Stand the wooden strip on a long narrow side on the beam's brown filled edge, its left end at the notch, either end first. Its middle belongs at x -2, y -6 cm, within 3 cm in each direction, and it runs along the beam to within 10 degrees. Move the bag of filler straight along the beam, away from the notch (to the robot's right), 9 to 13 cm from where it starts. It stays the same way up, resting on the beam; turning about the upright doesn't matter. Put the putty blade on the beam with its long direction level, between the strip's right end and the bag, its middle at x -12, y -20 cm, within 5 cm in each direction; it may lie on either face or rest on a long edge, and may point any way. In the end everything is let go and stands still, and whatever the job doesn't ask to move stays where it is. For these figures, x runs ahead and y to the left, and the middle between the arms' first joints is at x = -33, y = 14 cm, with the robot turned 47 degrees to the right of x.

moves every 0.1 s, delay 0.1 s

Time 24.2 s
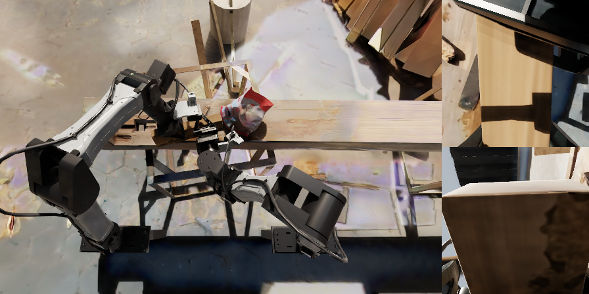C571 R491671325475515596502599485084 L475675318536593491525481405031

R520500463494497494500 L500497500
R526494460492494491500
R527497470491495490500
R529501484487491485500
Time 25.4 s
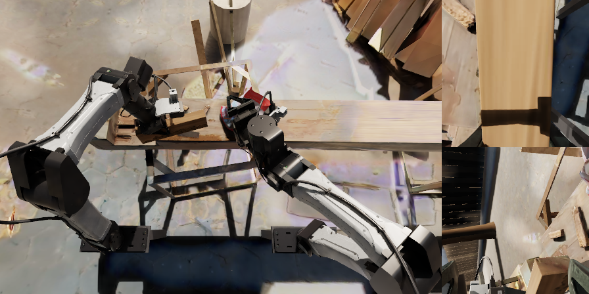C571 R515649325459542581529590468082 L461675321536593495525485404031

R514523497480480483500 L466505506503506501490
R515525502480480484487 L462505507503506501490
R516531502478479484487 L460507506503507502490
R513531500479481486493 L465507504502506502490
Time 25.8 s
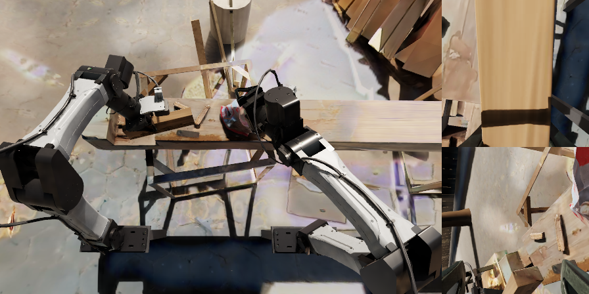C571 R521648333455556570544582463067 L449676324537593498522489403031

R516529504479481486487 L462509505502506502490
R515529505478480486488 L460510506501507502490
R512527504480481488494 L465510505501507502490
R515530504479482488483 L462512507500506502490
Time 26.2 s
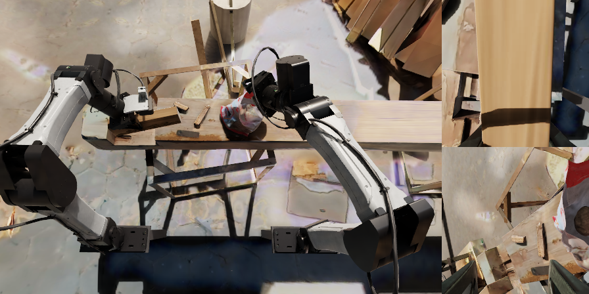C571 R527648344455567559558572461055 L437676326536593501519493402031

R515533502477481487483 L461513509501507502490
R512530500479482489491 L465513509500506501490
R508538496479483490500 L463512509500506501490
R504544487478484490500 L467511508500506501490
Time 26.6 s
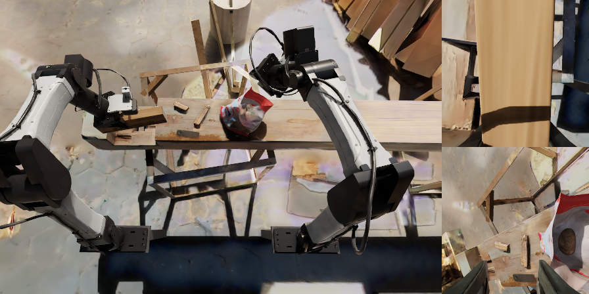C571 R532652353457578546570561463039 L426677328535594503516497401031

R501542488479486492500 L470511507499506501490
R500538486481488493500 L475511505498505501490
R499534483482490495500 L479511503498504501490
R499530481484492496500 L483511502497504501490
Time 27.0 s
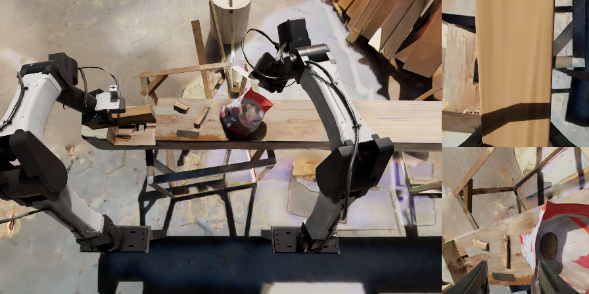C571 R532660356459585535578552465039 L418678330534594505513500401031

R498529481486494497500 L485510501497503500490
R498528480486495498500 L486511502497503500490
R497527482487495498500 L487511501497502500490
R497526483487495498500 L488511501496502500490
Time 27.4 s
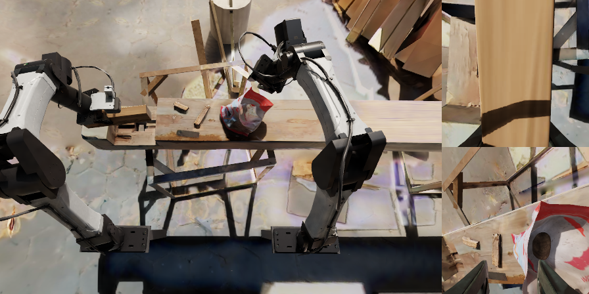C571 R532663356460587531580549466039 L415678331534594505511501401031

R497526484487496498500 L488510501496502500490
R497524483488496498500 L488510501496502500490
R498521482488497498500 L490510500496501500490
R498519481489497498500 L493511498496501500490
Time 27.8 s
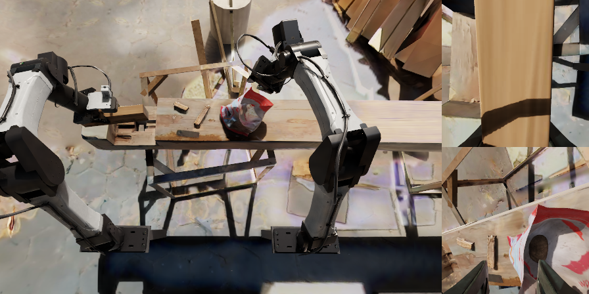C571 R531666357461587528581547466039 L412678332534594505510502401031

R498517481489497498500 L495510498496501500490
R498517481489497499500 L496510498496501500490
R498517481489497499500 L496510498495500500490
R498518481489498499500 L496511498495500500490
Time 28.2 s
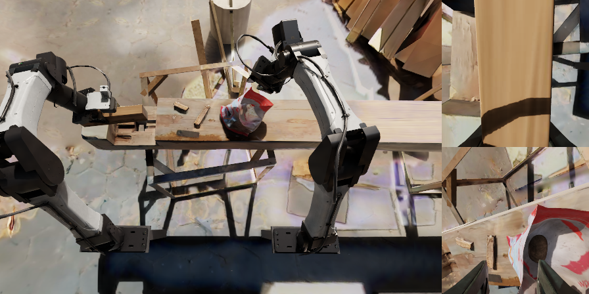C571 R531666357461588528582547467039 L412678332534594506510502401031

R498518481489498499500 L496510498495500500490
R498518481489498499500 L496510499495500500490
R498518481489498499500 L496510499495500500490
R498518481489498499500 L496510499496500499490
R498517482489498499500 L496510499496500499490
R498514485491498499500 L496510499496500499490
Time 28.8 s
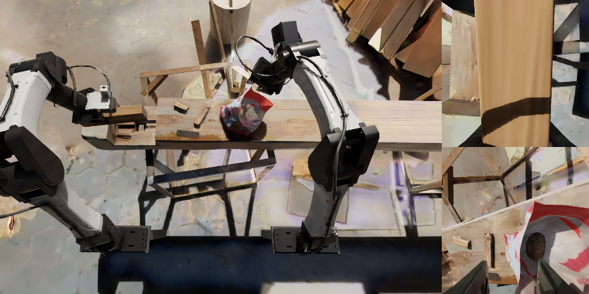C571 R531668355462589524582545465039 L412678332534594505510502401031

R499508489494498500500 L496511499496500499490
R499503492497499500500 L497511499496500499490
R499501494 L497511499496500499490
R499501494 L497511499496500499490
